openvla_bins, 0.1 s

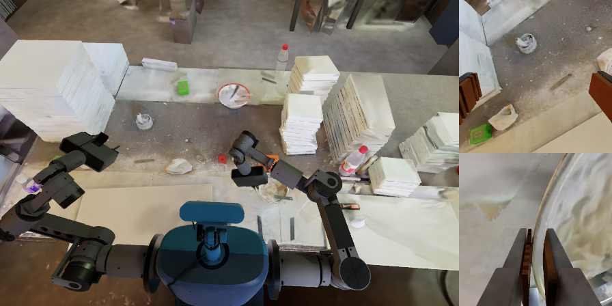R 121 156 1103, 33 52 79, 94 -14 -31, 6. L -434 -38 862, 3 -30 95, 82 55 15, 68. Camera 1084, 1 -53 -85

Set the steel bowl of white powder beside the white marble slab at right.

133 128 128 128 128 128 0 128 128 128 128 128 128 255
